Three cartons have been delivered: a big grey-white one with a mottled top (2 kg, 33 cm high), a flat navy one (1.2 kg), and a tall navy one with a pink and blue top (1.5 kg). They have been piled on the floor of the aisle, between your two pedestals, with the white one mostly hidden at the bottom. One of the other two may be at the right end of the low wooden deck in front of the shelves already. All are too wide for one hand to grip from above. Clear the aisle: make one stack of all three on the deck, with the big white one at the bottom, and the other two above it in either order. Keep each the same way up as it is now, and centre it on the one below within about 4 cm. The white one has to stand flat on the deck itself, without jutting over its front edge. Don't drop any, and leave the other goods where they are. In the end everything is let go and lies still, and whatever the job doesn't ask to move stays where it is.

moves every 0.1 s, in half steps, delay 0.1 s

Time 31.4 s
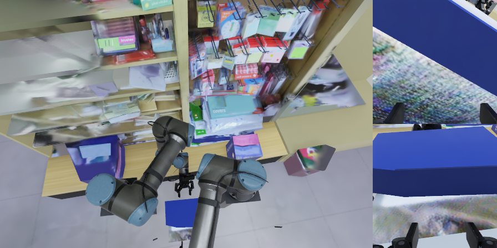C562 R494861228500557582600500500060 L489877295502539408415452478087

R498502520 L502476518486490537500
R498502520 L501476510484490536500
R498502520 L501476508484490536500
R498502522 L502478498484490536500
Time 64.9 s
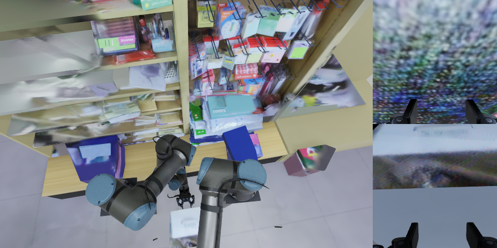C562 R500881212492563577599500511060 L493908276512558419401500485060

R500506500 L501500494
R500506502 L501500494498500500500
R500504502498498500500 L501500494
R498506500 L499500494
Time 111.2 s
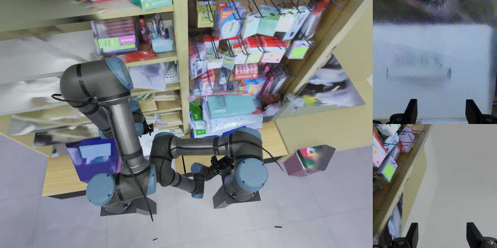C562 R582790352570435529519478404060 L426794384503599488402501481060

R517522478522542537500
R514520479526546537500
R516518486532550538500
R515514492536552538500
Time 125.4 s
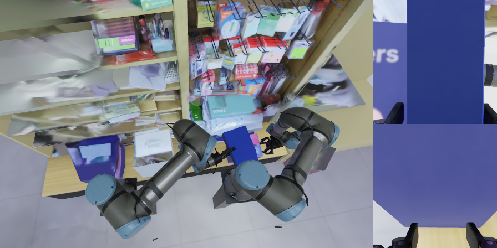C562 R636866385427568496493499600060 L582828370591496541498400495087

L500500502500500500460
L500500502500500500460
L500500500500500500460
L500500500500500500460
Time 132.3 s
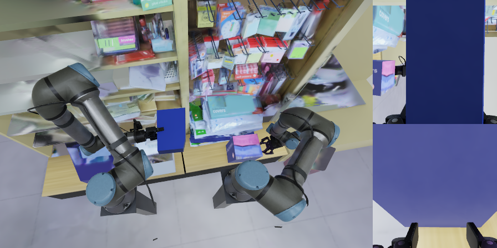C562 R636866385427568496493499600060 L460764377598499520499400499066

L390486444
L411488448500502498490
L436490457
L463494472
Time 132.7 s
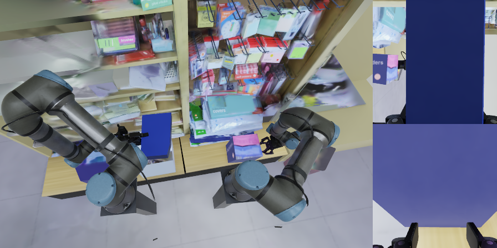C562 R636866385427568496493499600060 L440762368598499519499400500066

L485496486
L501498494
L504498498
hold
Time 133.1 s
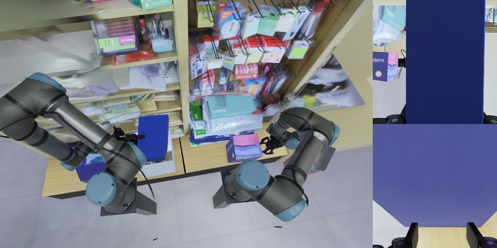C562 R636866385427568496493499600060 L437762365598499519499400499066

L502498498
L502498498
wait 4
L477516504
L423558508500494496490
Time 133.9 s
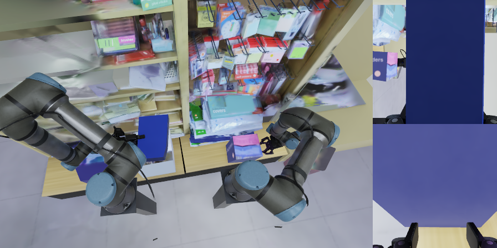C562 R636866385427568496493499600060 L437762365598498518498400500066

L359612505501488492490
L326646491501484488490
L342644475503486490490
L394606472503488492490
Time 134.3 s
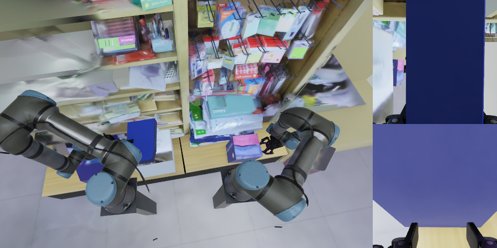C562 R636866385427568496493499600060 L412782365597493525493400499066

L454550483502494496490
L490512495
hold
hold
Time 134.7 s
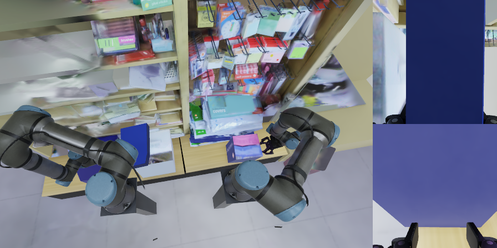C562 R636866385427568496493499600060 L403792362595491529491400497066

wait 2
L500502500
L500504500
L500510498500500502490
L502514498
L502512498
L502512500498500502490
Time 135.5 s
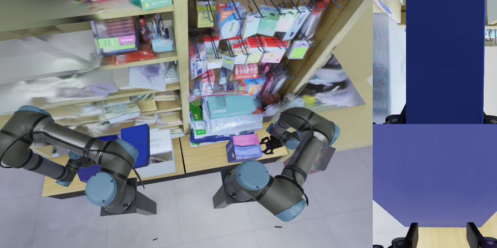C562 R636866385427568496493499600060 L403793362595491529492400497066

L500512500
L500514500
L502512498500498502490
L502512500
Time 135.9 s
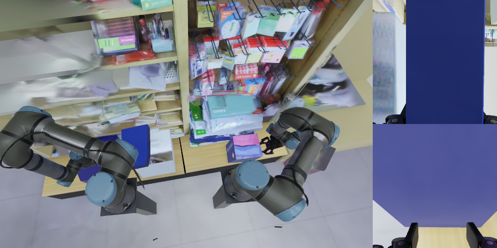C562 R636866385427568496493499600060 L403796362596493529493400498066

L502510498
L502508500498500502490
L500508500
L500508500
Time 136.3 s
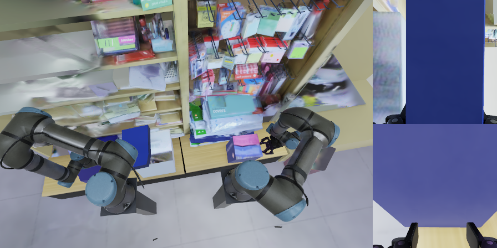C562 R636866385427568496493499600060 L404797362595494529494400498066

L500506500
L500506500
L500506500
L500506500500500502490
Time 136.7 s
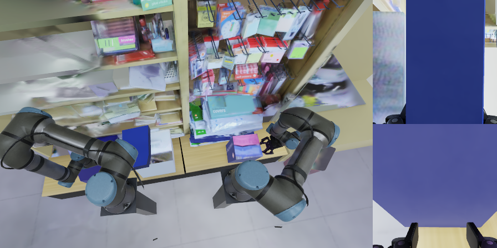C562 R636866385427568496493499600060 L403798362595495529495400499066

L502506500
L502506500500500504490
L502504500
L502504500
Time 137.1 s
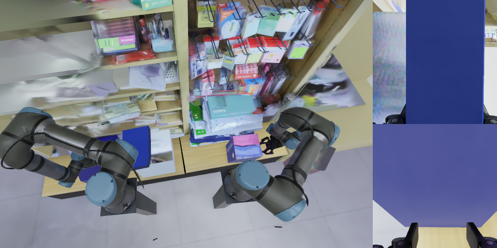C562 R636866385427568496493499600060 L404799362596496529496400499066

L500504500
L500506500498500502490
L500506500
L500504500
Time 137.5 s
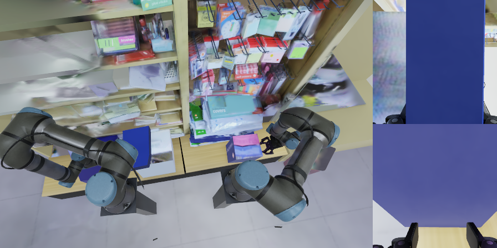C562 R636866385427568496493499600060 L404800362596497529497400499066

L500504500500500502490
L500504500500500502522
L500502500500500502522
L502498500500500500522
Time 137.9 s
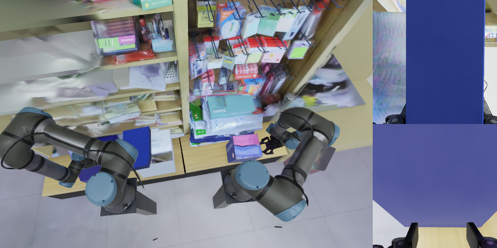C562 R636866385427568496493499600060 L404801362596498529498400500069

L500500500500500500516
hold
hold
hold
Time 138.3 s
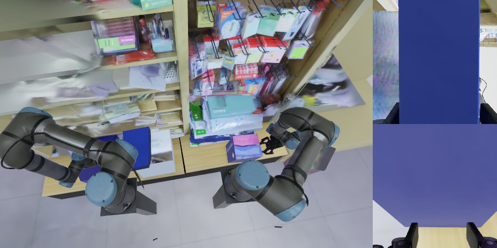C562 R636866385427568496493499600060 L404801362596498529498400500088

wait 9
L471500493
L412502474
L389500466
L426500476
L479498492
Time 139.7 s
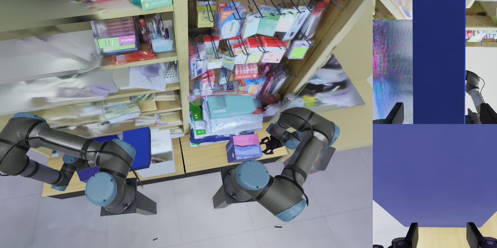C562 R636866385427568496493499600060 L390801358596498529498400500088

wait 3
L500498500502500502500
L500500500508500505500
L502502502517502510500
L502504502527502515500
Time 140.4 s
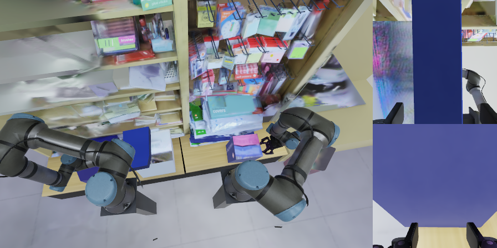C562 R636866385427568496493499600060 L389801357596499529500400497088

L504502502536504522500
L502504502544506525500
L502504504549510528500
L502506504553512528500
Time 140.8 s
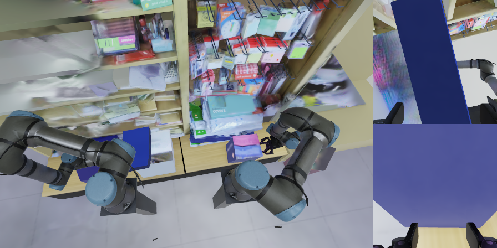C562 R636866385427568496493499600060 L389802358596506527513404473088

L504504504557512530500
L502504504561514533500
L502504504563516533500
L499504506563518533500
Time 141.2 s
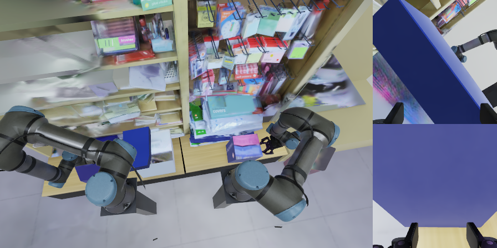C562 R636866385427568496493499600060 L390803358596516523527425440088

L499504506561520531500
L497502506559520531500
L497502506555522528500
L497500506551520526500
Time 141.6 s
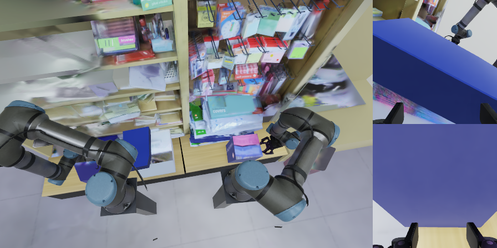C562 R636866385427568496493499600060 L389804359594527519529460413088

L497500506546520523500
L498500504540518520500
L500500504532516516500
L500500502525512511500
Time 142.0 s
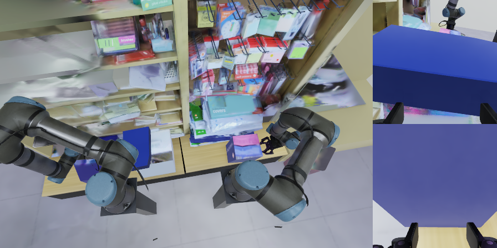C562 R636866385427568496493499600060 L389804360592535517522490403088

L500500502515506508500
L500500502508502505500
hold
hold
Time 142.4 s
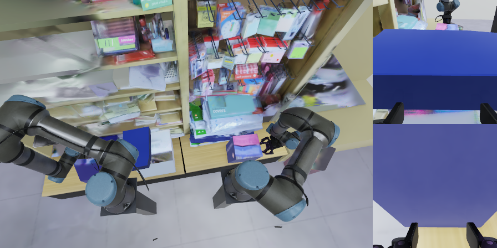C562 R636866385427568496493499600060 L389804361591538517518500402088

hold
hold
L502500500500500500472
L504500500500502500472
L506502501500502500473
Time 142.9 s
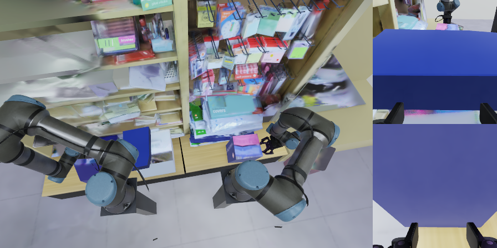C562 R636866385427568496493499600060 L389804361591538517518500402079

L508502501500502500490
L508504501
L510502501
L510502501
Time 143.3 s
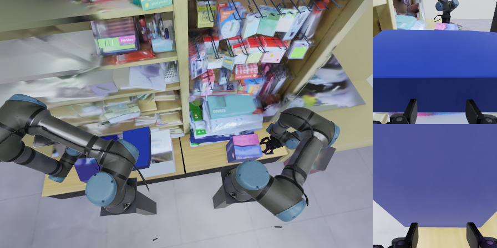C562 R636866385427568496493499600060 L390804361591538516517500401060

L510502501
L510502501
L510502499
L510500499
